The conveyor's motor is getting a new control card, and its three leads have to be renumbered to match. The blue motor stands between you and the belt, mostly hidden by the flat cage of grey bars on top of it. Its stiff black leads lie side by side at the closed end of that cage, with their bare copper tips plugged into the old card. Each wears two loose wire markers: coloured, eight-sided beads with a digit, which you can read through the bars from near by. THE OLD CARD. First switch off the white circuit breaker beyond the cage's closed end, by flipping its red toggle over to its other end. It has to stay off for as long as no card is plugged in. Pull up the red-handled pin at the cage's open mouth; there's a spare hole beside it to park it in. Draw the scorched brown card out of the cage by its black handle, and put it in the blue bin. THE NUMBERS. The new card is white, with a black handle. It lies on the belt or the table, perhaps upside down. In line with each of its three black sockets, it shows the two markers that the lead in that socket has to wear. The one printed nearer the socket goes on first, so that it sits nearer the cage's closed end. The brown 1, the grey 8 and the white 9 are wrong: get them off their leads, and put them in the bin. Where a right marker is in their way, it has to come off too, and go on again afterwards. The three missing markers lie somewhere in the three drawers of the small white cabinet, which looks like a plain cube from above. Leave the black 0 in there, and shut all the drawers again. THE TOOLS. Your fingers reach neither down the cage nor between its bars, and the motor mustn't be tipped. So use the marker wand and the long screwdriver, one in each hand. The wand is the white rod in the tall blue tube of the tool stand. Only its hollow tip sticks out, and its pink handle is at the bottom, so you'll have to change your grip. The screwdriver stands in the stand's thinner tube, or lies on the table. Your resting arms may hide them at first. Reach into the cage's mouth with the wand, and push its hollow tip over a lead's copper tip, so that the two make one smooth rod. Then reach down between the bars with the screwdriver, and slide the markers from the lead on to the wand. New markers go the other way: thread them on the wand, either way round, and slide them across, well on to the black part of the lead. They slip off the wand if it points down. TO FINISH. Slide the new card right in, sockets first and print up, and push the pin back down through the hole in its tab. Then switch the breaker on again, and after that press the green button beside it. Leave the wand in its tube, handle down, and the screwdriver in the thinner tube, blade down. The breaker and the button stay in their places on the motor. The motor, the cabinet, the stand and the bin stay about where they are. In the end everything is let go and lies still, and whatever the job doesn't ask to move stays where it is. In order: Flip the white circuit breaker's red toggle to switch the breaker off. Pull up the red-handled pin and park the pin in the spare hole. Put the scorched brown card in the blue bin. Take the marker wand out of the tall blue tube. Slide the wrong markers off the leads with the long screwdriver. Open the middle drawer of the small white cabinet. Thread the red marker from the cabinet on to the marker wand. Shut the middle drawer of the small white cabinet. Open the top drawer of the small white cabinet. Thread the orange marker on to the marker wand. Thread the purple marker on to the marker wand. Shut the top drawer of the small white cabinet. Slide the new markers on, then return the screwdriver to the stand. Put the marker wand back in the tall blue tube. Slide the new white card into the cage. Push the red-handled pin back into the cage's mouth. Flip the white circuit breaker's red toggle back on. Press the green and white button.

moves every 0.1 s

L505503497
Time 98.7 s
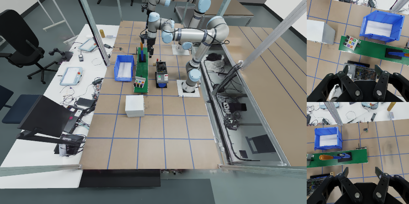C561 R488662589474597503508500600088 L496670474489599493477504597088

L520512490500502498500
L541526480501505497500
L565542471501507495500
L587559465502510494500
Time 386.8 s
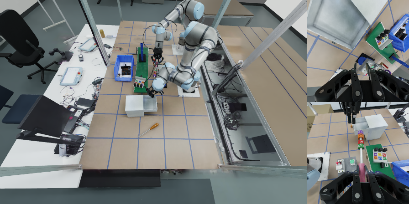C561 R516693464493587451401500515020 L519699397507586551440463571034

L506513481485509516500
L505511482485508515500
L505512481485509516500
L505512481484509516500
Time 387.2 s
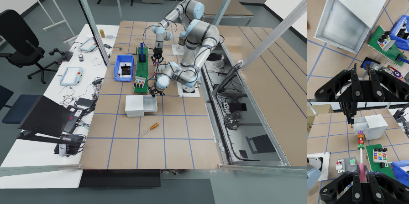C561 R516693464493587451401500515020 L520702393498592540450465579034

L505511482485508515500
L505511482485509516500
L506512481485509516500
L505511483486508515500
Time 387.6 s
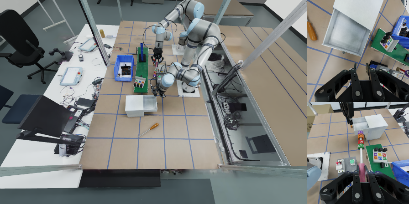C561 R516693464493587451401500515020 L521705388489595529461469586034

L505511482485509516500
L505511482485509516500
L505511483485508515500
L505510483486508515500
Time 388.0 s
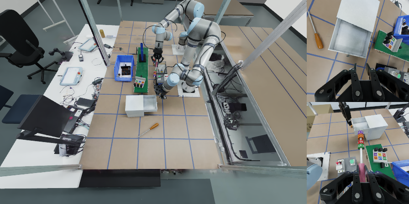C561 R516693464493587451401500515020 L522708384478596519471475592034

L505510484487508514500
L504509485487507513500
L504508486488507512500
L503507487489506511500
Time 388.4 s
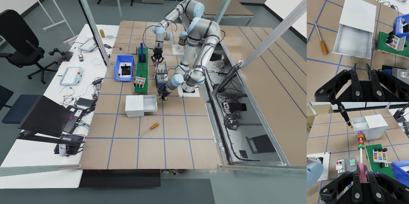C561 R516693464493587451401500515020 L523710381470594512478481596034

L503506488490505510500
L503505489491505509500
L503505490492504508500
L503504491493504508500
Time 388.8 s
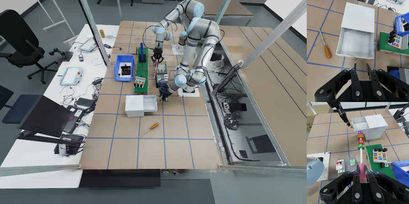C561 R516693464493587451401500515020 L524712378462592506484487598034

L502504492493504507500
L502503493494503506500
L502503494495503505500
L502502494495502505500
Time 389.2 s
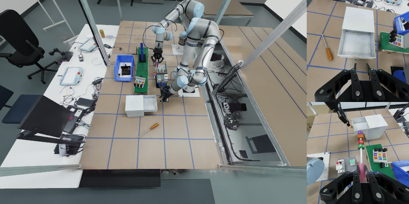C561 R516693464493587451401500515020 L525714377457590503488491599034

L501502494496502504500
L501502495496502504500
L501501495496502504500
L501501495496502504500
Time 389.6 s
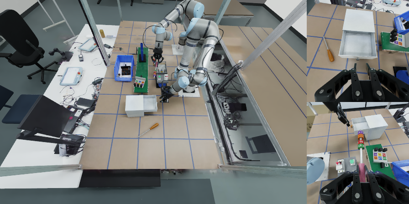C561 R516693464493587451401500515020 L525714376454589501490494599034

L501501496496502504500
L501501496497502503500
L501501496497501503500
L501501496497501503500
